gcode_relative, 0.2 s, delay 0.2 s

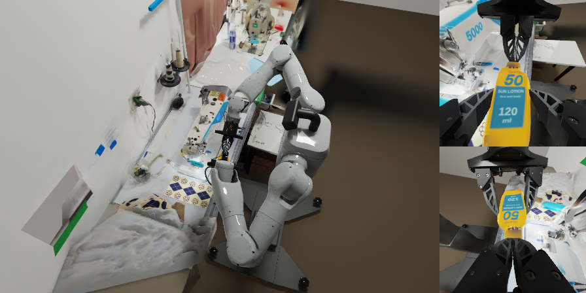R 324 -48 139, -1 70 -71, 99 11 10, 0. L 314 29 136, 22 -64 -74, -97 -21 -11, 59. Camera 98 695 1250, 19 -55 -81, -94 -33 0

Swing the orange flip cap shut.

T1 G91 G1 X-0.3 Y-12.6 Z6.5
T2 G91 G1 X-0.2 Y-0.2 Z0.1 A0.0 B0.0 C0.0 S18.8
